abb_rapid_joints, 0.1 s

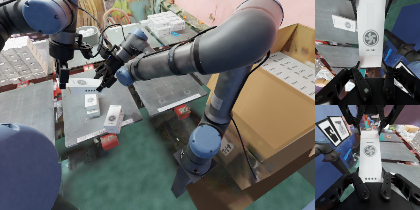R joints -68 -94 -118 -29 140 -55, 467 -33 285, -1 83 -56, 100 1 0, 68. L joints -113 -100 -77 -104 115 64, 466 86 361, 0 45 -89, -100 0 0, 67. Camera -121 -2 753, 54 -34 -77, -54 -84 0
T_ROB_R: MoveAbsJ [-67.5,-94.4,-117.7,-28.9,140.0,-54.6], vmax, fine, tool0;
T_ROB_R: g_MoveTo 67.9;
T_ROB_L: MoveAbsJ [-112.9,-99.5,-76.8,-104.3,114.5,64.3], vmax, fine, tool0;
T_ROB_L: g_MoveTo 67.3;

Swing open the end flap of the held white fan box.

T_ROB_R: g_MoveTo 28.7;
T_ROB_L: MoveAbsJ [-112.9,-99.6,-76.7,-104.5,114.7,64.2], vmax, fine, tool0;
T_ROB_L: g_MoveTo 80.7;
